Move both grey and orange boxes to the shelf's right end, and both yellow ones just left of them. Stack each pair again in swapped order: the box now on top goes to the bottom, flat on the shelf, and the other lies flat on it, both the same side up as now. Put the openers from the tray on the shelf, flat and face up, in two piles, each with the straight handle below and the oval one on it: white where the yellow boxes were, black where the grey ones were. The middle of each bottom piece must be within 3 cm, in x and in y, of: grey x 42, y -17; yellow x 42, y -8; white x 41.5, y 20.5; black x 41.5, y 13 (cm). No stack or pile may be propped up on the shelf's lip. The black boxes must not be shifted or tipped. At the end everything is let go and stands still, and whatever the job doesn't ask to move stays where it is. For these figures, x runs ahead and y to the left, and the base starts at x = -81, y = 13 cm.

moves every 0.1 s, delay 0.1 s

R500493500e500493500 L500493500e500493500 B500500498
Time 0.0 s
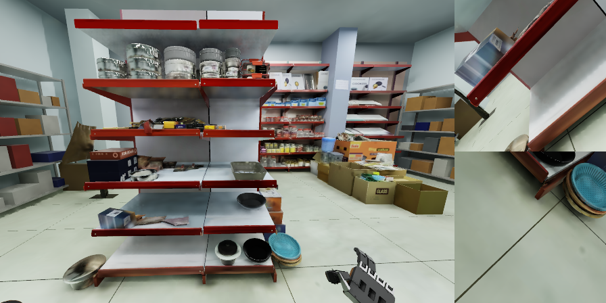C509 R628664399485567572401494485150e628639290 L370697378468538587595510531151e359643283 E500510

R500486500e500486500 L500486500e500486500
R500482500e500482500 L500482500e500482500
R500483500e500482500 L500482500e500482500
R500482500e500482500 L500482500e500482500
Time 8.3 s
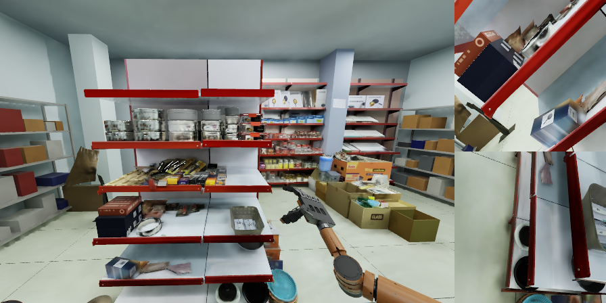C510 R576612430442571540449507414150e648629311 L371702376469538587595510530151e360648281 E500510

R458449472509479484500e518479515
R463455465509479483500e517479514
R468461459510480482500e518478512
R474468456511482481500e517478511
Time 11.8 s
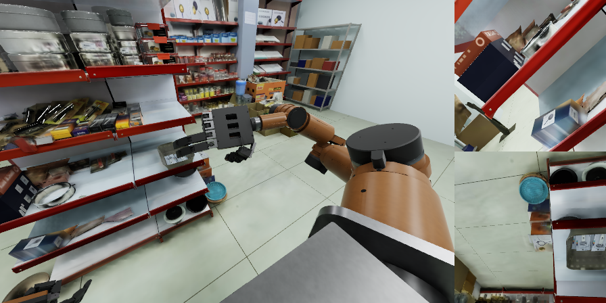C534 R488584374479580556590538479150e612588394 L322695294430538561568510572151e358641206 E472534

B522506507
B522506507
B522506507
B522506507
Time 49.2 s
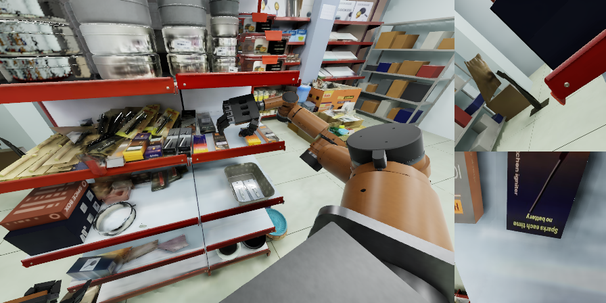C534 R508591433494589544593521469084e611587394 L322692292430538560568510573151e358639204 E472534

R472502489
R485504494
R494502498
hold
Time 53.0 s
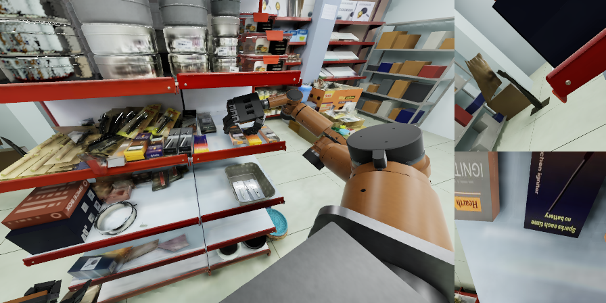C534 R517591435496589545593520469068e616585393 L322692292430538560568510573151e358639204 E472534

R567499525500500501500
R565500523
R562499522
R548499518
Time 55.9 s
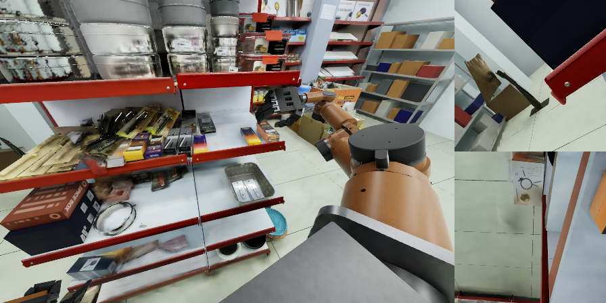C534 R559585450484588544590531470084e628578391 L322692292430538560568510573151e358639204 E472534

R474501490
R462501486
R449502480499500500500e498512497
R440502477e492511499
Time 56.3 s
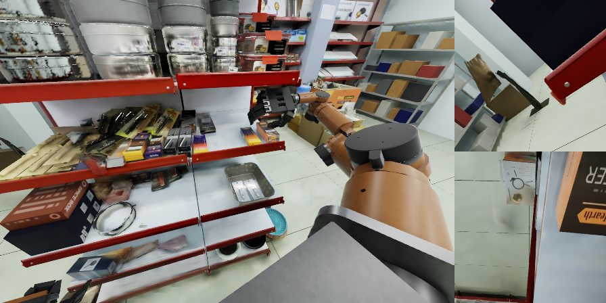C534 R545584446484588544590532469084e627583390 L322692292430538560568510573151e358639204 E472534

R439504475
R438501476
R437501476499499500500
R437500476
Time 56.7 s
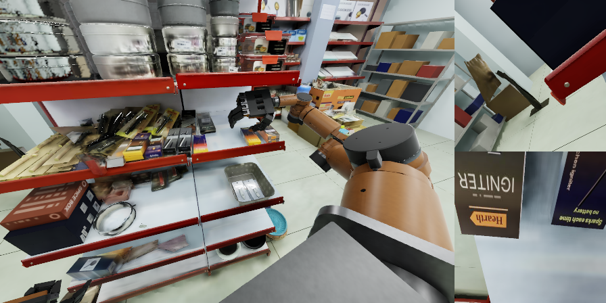C534 R518585436484589543590531468084e620587391 L322692292430538560568510573151e358639204 E471534

R437500476
R437500475
R445500478499499500500
R452500481
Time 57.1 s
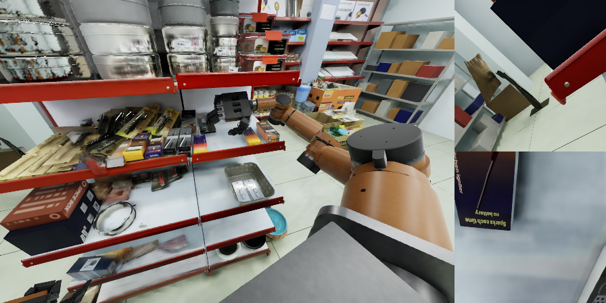C534 R495585427484589542590531468084e607589394 L322692292430538560568510573151e358639204 E471534

R465503487500500498500
R477505491500500497500
R488511496500500493500
R496517498500500490500
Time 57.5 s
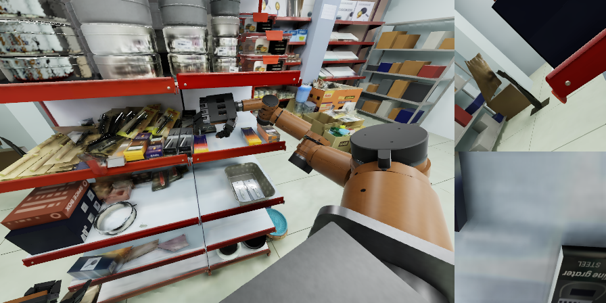C534 R479587421488590541591527468084e595587395 L322692292430538560568510573151e358638204 E471534

R499514500501500492500
R499511501501500494500
R499505501501500497500
hold
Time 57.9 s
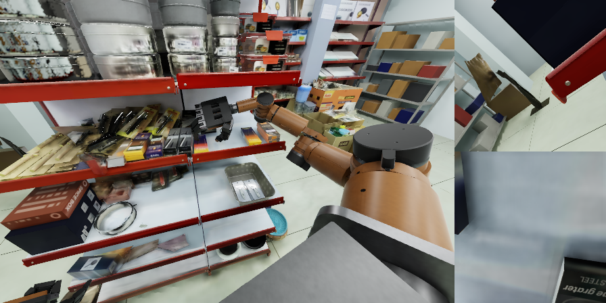C534 R478592421497591542593517468084e592583396 L322692292430538560568510573151e358638204 E471534

hold
hold
R501505499
R503510498
R502510499
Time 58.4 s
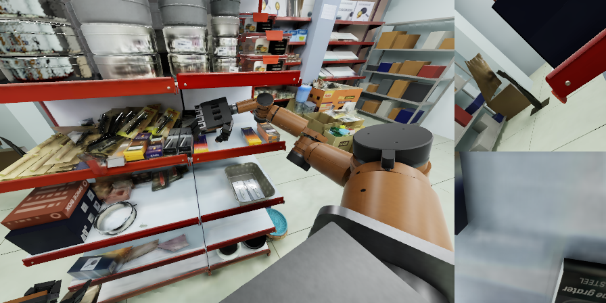C534 R478594420498591542593517469084e592584396 L322692292430538560568510573151e358639204 E471534

R501508500
R505505501
R509502502
R513501505
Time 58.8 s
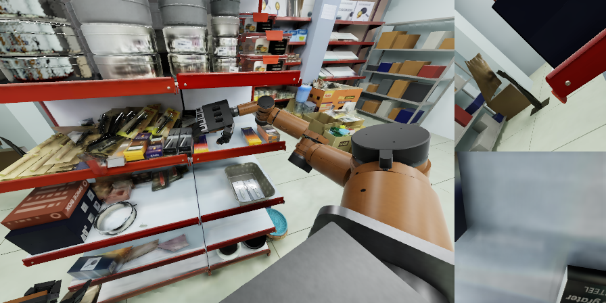C534 R479596421497591542593517469084e594586395 L322692292430538560568510573151e358638204 E471534

R516501506
R516501506
R516500506
R514500506
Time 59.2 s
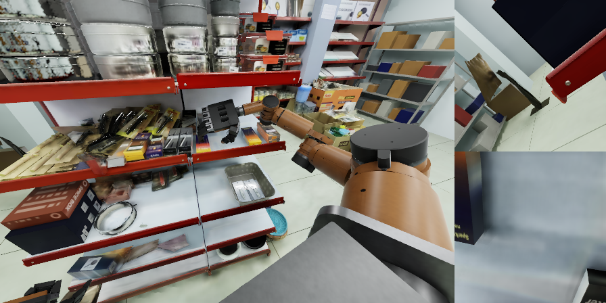C534 R486596423498591542593517469084e599586395 L322692292430538560568510573151e358638204 E471534

R512501505
R507501502e501504499
R502501501e497504499
hold
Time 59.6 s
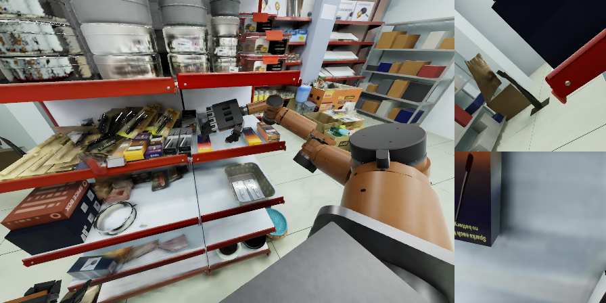C534 R490596425498591542593517469084e601587395 L322692292430538560568510573151e358638204 E471534

hold
hold
R500496500
R500493500
R500492500
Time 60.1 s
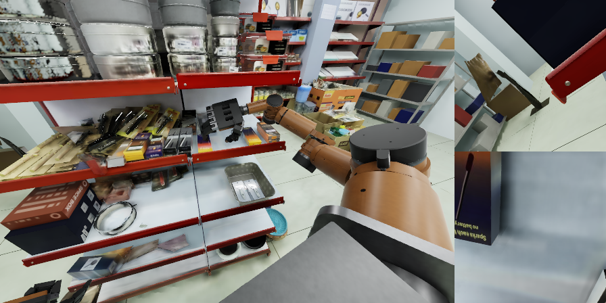C534 R490595424498591542593517469084e601587395 L322692292430538560568510573151e358639204 E471534

R500492500
R496496499
R491499497
R482500494
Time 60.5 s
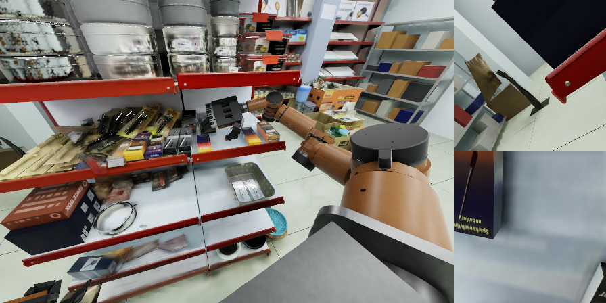C534 R489593424498591542593517469084e599585395 L322692292430538560568510573151e358639204 E471534

R475500491
R478501492
R484502494
R492505497
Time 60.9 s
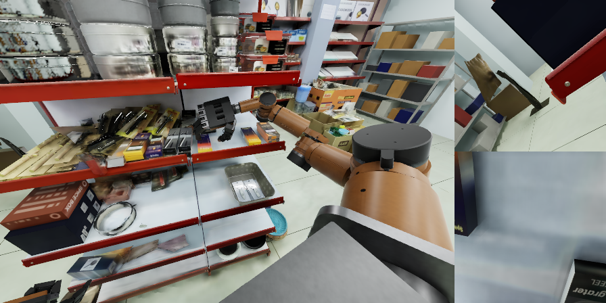C534 R481593421498591542593517469084e594585395 L322692292430538560568510573151e358639204 E471534

R498507499
R500508500
R500508500
R504504501
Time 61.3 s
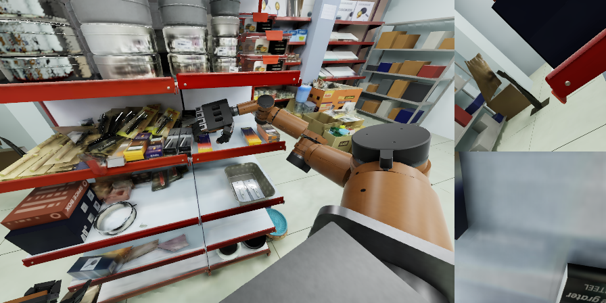C534 R479595421498591542593517469084e593586395 L322692292430538560568510573151e358638204 E471534

R508502502
R512501504e504505499
R514501505e505505499
R514500506
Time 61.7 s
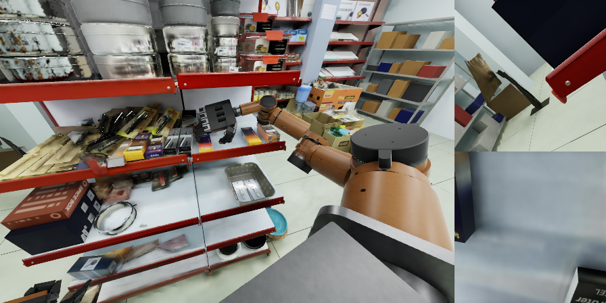C534 R482596422498591542593517469084e594587395 L322692292430538560568510573151e358638204 E471534

R515500506
R512500505
R510501504
R506501502
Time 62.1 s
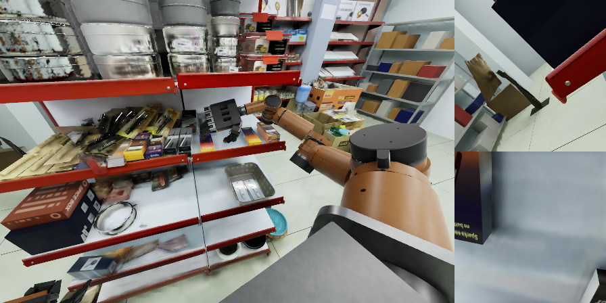C534 R488596424498591542593517469084e598588394 L322692292430538560568510573151e358639204 E471534

hold
hold
hold
R500498500
R500495500499500502500
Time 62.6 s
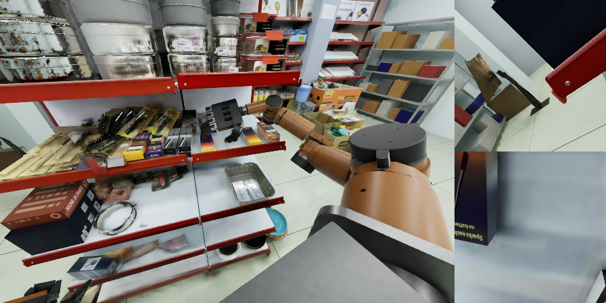C534 R489596425498591542593517469084e599588394 L322692292430538560568510573151e358638204 E471534

R500494500
R500495500500500502500
R495497499
R490499498501501500500
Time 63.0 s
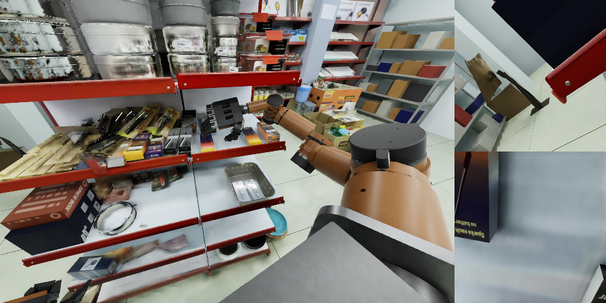C534 R489594425495591542593519469084e599588394 L322692292430538560568510573151e358638204 E471534

R480498495502501498500
R472497493503501498500
R477497494
R485498496501500499500
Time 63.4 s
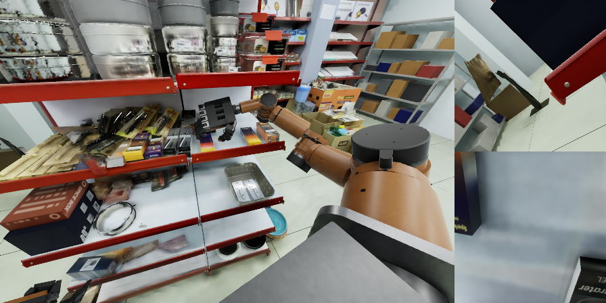C534 R480593422498590544593519468084e593586395 L322692292430538560568510573151e358638204 E471534

R492499498
R498499499
hold
hold
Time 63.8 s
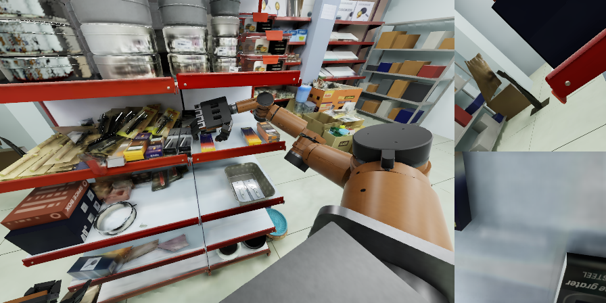C534 R478592422498589545593518468084e591585395 L322692292430538560568510573151e358638204 E471534

hold
R499507502
R499513503500500499500
R499515501
R500514500
R500508500
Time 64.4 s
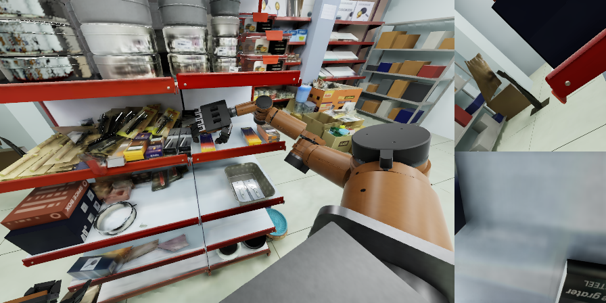C534 R477597423499589545593517468084e591587395 L322692292430538560568510573151e358638204 E471534

R500502500
R500500500500500500483
R500501500500500500483
hold
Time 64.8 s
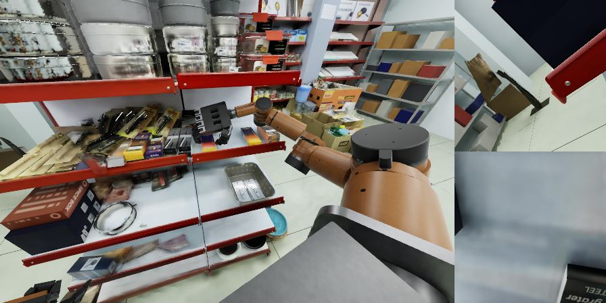C534 R477598423499589545593517468068e591588394 L322692292430538560568510573151e358638204 E471534

hold
hold
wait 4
R500495500
R500489500
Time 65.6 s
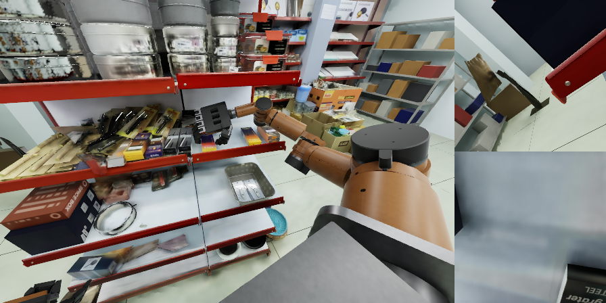C534 R477598422499589545593517468068e591588394 L322692292430538560568510573151e358638204 E471534

R500487500
R500487500
R500493501
hold
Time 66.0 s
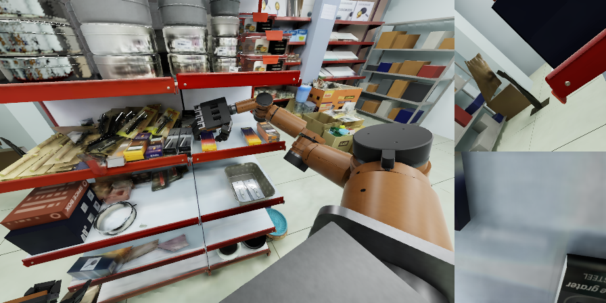C534 R477593422499589545593517468068e590585395 L322692292430538560568510573151e358638204 E471534

hold
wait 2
R501495500500500502500
R502490500500500504500
R512492504500500504500
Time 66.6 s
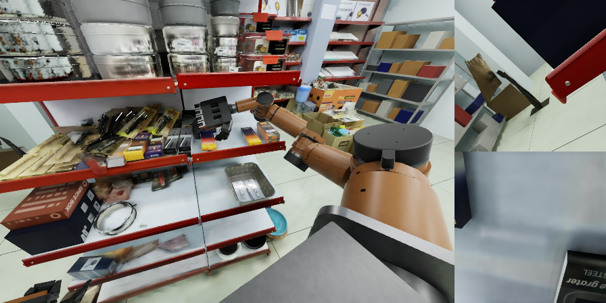C534 R478591422497589545593519468068e591585395 L322692292430538560568510573151e358638204 E471534

R522496508
R538499514
R550500518500501501500
R560500522
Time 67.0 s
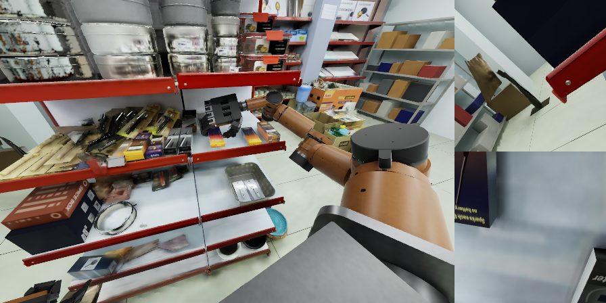C534 R490590427495589545592522468068e600587395 L322692292430538560568510573151e358638204 E471534

R566501524
R566501524500502500500
R564500523
R552500519
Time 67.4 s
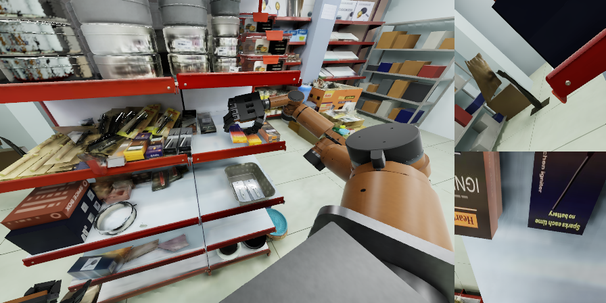C534 R517590436495589545592523467068e616587393 L322692292430538560568510573151e358638204 E471534

R540500515
R524502509499501497500
R511503505499501494500
R504505502501500496500
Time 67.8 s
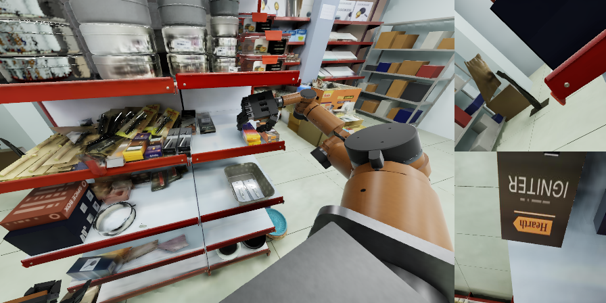C534 R532590441498590544592519466068e623584391 L322692292430538560568510573151e358638204 E471534

R501508501
R500506500
R500502500
R500501500500500500516
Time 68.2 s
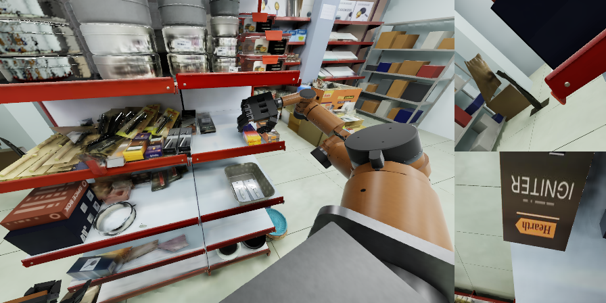C534 R532592442500589545592517466068e623584391 L322692292430538560568510573151e358638204 E471534

R500500500500500500516
R500500500500500500505
hold
hold
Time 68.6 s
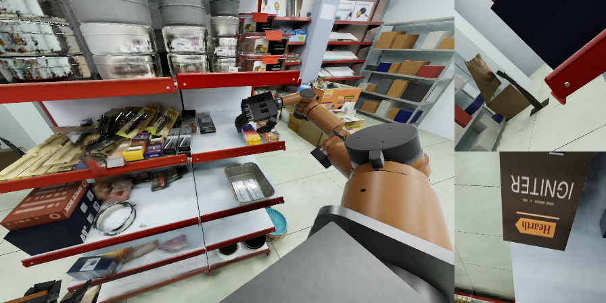C534 R532592442500589545592517466084e623584391 L322692292430538560568510573151e358638204 E471534

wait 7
R500497500500500501500
R500494500500500503500
R501488500500500506500
R501484500500500508500
R501488500500500507500
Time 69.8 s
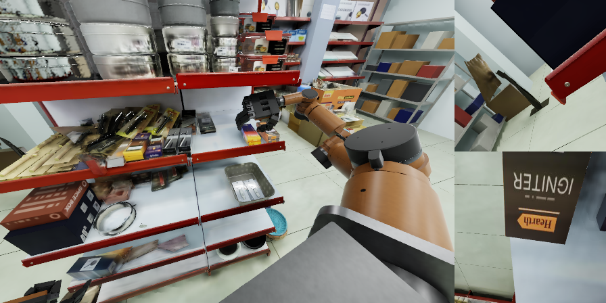C534 R533588442494589545591523466084e624584391 L322692292430538560568510573151e358638204 E471534

R501493500499500505500
R501497494
R501499488
R502500474501500500500
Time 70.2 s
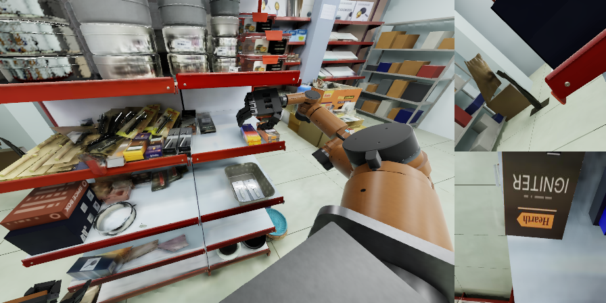C534 R533585440489589545589529466084e627587389 L322692292430538560568510573151e358638204 E471534

R504501461
R506502449502499499500
R506502440
R506502438502500500500
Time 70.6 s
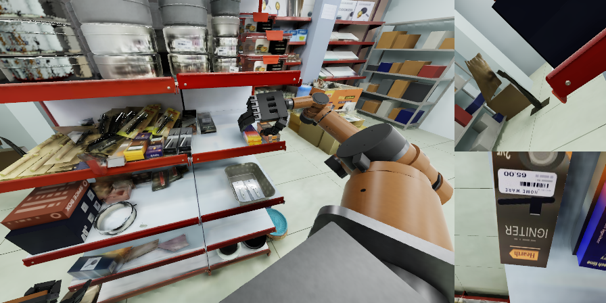C534 R534585422489588546590529467084e638590382 L322692292430538560568510573151e358638204 E472534

R507502438503499500500
R503508444502499499484
R498513450501499499484
R489524460500498498500
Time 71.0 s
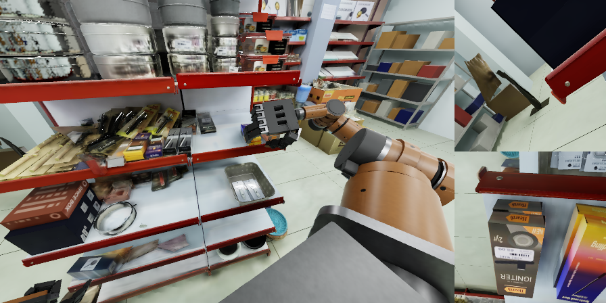C534 R536587396489587549590530468068e649594371 L322692292430538560568510573151e358638204 E472534

R482535470500498497500
R477544475499497496500
R474549478499497496500
R478552485496497496500
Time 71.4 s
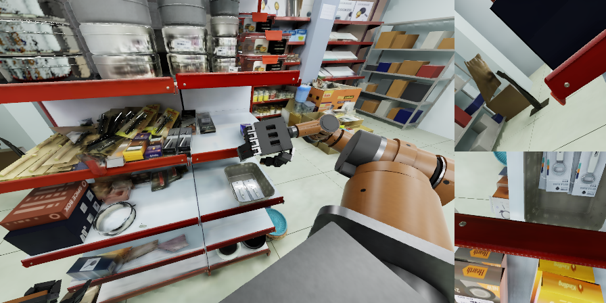C534 R528603384492587548592525471068e647599367 L322692292430538560568510573151e358638204 E471534

R483554490493498496500
R490548497492499496500
R496541500491499497500
R499527501494500498500
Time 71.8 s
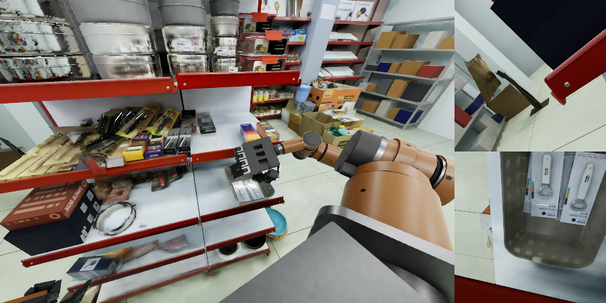C534 R522622381495591541594518472068e642608364 L322692292430538560568510573151e358638204 E471534

R499517501496500499500
R500508501
hold
hold
